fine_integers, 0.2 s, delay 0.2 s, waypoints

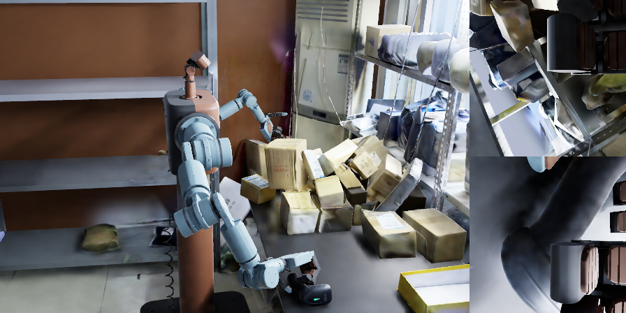R 272 -555 20, 12 -34 -93, -97 -22 -4, 61, tips -73 -68 112, -89 -142 119, -64 -151 116, -14 -81 61, 5 -92 52. L 599 618 218, 86 -41 31, 34 -1 -94, 146, tips -81 47 121, -117 209 88, -92 222 82, -12 83 62, 8 92 53. Base. Head 0 50. Camera -208 -1820 966, 19 92 -34, 98 -21 0
27208,-55538,1967,22664,-18276,4594,6123,-7306,-6789,11205,-8883,-14195,11887,-6393,-15060,11603,-1409,-8132,6136,544,-9177,5229,59891,61760,21844,-6736,12649,-15975,14597,-8092,4725,12062,-11750,20938,8793,-9221,22207,8244,-1206,8256,6176,829,9196,5346,0,0,0,4,8724

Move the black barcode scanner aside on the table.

27041,-55589,1845,22557,-18365,4646,2083,-7137,-7630,10485,-7834,-12058,11506,-5306,-12603,11097,-1410,-8146,6166,545,-9192,5272,59902,61744,21889,-6804,12571,-16031,14671,-8079,4706,12065,-11812,21043,8677,-9238,22238,8208,-1203,8221,6098,829,9176,5289,-1,1,-2,0,8677
